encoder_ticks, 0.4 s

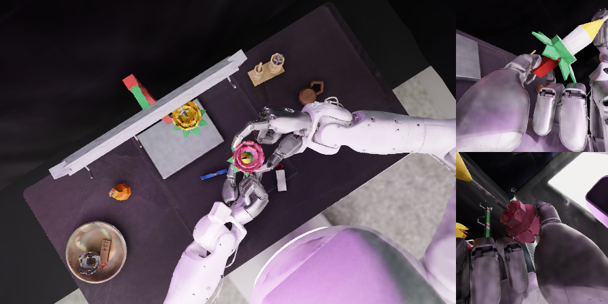R joints 62 -63 17 112 -50 -15 28, 389 -40 357, -14 99 -1, -97 -14 -18, 57, tips -59 -61 198, -56 -132 199, -27 -77 97, -7 -80 91, 11 -88 81. L joints 44 -44 16 109 101 -9 -15, 392 -43 202, 85 -47 23, -49 -87 3, 14, tips -45 84 190, -45 107 191, -27 77 97, -6 80 92, 12 87 83. Camera 379 24 1045, 6 -5 -100, -58 -81 0
2756,1330,2240,3328,1480,1881,2365,57,-59,-61,198,-56,-132,199,-27,-77,97,-7,-80,91,11,-88,81,2552,1552,2226,3288,3194,1945,1879,14,-45,84,190,-45,107,191,-27,77,97,-6,80,92,12,87,83

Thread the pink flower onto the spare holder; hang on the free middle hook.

2708,1346,2261,3302,1453,1882,2388,37,-59,-60,198,-56,-132,199,-27,-77,97,-7,-80,91,11,-88,81,2553,1552,2226,3288,3194,1944,1878,0,-45,83,190,-45,106,191,-27,77,97,-6,80,92,12,87,83
